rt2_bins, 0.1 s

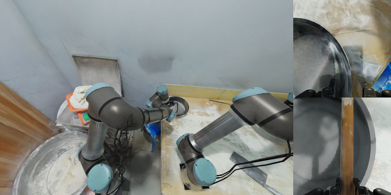R 320 -935 211, 4 -7 -100, -50 86 -8, 21. L 507 -181 62, 11 -27 -96, -38 88 -29, 40. Camera -73 44 901, 66 -4 -75, -5 -100 1

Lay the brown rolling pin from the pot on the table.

0 129 146 118 130 129 128 255 125 137 143 129 126 127 140
